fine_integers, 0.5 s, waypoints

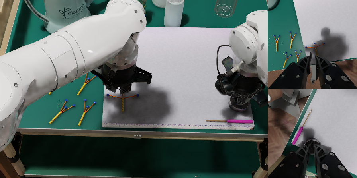R 564 -235 36, 4 -7 -100, 85 53 0, 12. L 551 67 83, 9 4 -100, -19 -98 -5, 12. Camera 26 14 870, 56 1 -83, 4 -100 1
56446,-23529,3608,14928,26839,-638,1206,55064,6670,8313,-30788,2938,-1279,1228

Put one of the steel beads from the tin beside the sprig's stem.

56459,-23549,3513,14901,26833,-648,1110,55179,6670,8552,-30793,2937,-1341,1189
